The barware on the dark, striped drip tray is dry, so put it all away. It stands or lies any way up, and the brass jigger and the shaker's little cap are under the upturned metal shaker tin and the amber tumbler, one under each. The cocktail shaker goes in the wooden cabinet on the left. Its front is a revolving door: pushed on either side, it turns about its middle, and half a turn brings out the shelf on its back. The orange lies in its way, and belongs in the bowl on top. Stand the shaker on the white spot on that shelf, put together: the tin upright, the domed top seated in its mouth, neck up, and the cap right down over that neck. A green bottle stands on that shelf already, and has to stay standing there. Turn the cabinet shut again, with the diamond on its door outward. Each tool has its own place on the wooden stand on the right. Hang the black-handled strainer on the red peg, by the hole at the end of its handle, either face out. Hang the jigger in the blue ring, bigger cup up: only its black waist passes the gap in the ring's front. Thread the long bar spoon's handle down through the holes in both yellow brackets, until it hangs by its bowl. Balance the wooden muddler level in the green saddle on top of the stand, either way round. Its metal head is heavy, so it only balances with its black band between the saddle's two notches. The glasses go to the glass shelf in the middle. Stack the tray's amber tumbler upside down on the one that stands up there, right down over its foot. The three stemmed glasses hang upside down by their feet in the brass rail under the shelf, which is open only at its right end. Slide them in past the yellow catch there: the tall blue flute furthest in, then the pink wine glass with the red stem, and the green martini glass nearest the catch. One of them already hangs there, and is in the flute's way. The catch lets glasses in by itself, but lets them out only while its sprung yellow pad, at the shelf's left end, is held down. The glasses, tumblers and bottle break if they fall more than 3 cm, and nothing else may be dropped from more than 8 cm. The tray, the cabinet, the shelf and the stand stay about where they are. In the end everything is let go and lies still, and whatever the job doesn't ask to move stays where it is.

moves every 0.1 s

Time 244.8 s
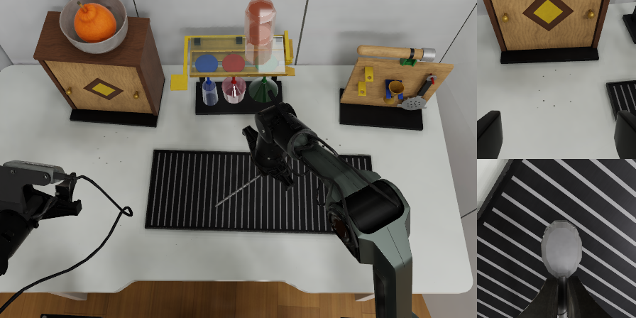C567 R518733346494600496556500417006 L419686327511557581599501486069

R499495502
hold
hold
hold
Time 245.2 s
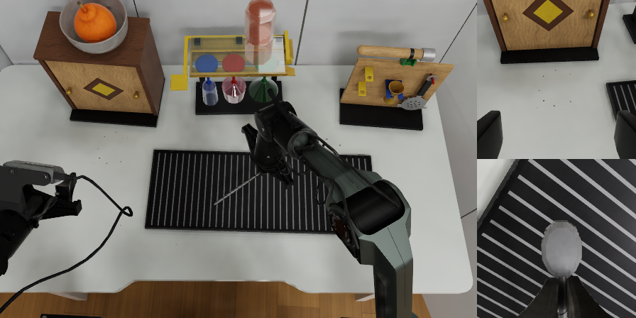C567 R518732347494600497556501417006 L419686327511557581599501486069

hold
R501497507504496503495 L489500505502495503500
R502492515509493506495 L477499510504490507500
R503487523514489509495 L469492517510487509500
R503484529518487511495 L467488520514487511500
